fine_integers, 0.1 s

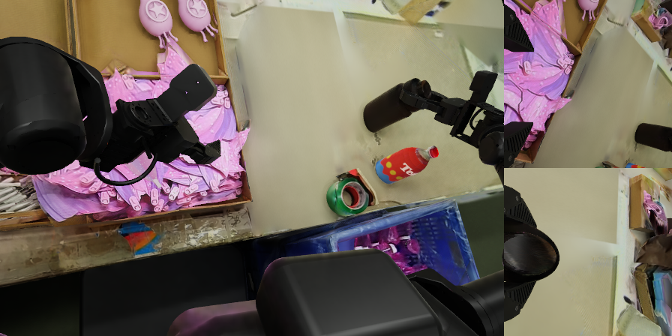R 545 -638 164, 68 13 -72, 18 -98 -1, 64. L 375 38 257, 36 -56 -74, -84 -55 0, 86. Camera 152 196 859, 21 -38 -90, -9 -92 37
54540,-63823,16386,-28286,-2441,-11448,6436,37544,3773,25712,23324,-12638,8927,8583

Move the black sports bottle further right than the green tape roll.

55083,-64322,16148,-28284,-2549,-11755,9309,37553,3765,25733,23344,-12619,8931,8577
